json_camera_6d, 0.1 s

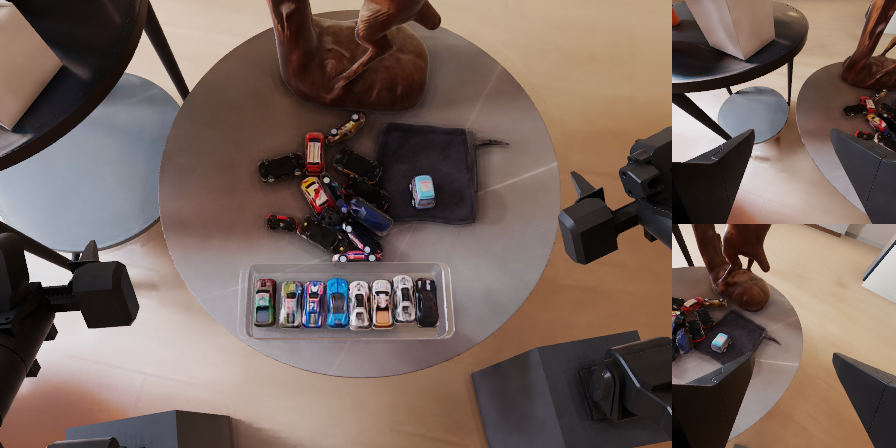R 292 -63 587, -21 -54 81, 89 -44 -6, 71. L -282 30 554, -6 -56 82, 100 -8 2, 70. Camera 748, 0 -35 -94
{"right": {"position": [0.292, -0.063, 0.587], "rotation": [-0.395, -0.713, -0.579, 0.894, -0.444, -0.063], "gripper": 0.071}, "left": {"position": [-0.282, 0.030, 0.554], "rotation": [-0.049, -0.822, -0.568, 0.997, -0.076, 0.023], "gripper": 0.070}}

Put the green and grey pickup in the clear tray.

{"right": {"position": [0.291, -0.062, 0.587], "rotation": [-0.405, -0.712, -0.574, 0.889, -0.454, -0.065], "gripper": 0.072}, "left": {"position": [-0.282, 0.030, 0.554], "rotation": [-0.051, -0.822, -0.568, 0.997, -0.077, 0.023], "gripper": 0.070}}
